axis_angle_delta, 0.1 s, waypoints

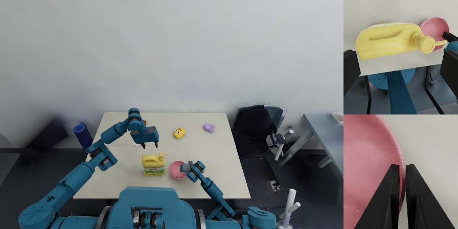R 462 -183 57, 34 14 -93, 0 -99 -15, 5. L 489 69 314, 1 -21 -98, -1 -98 21, 72. Camera -121 -49 1255, 68 -1 -73, 2 -100 3

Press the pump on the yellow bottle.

right position: -0.1 0.0 -0.7; rotation: -0.99 0.02 -0.17 0.4; gripper: 0.0
left position: -0.1 -0.2 -0.1; rotation: 0.65 0.66 -0.38 0.6; gripper: 7.2
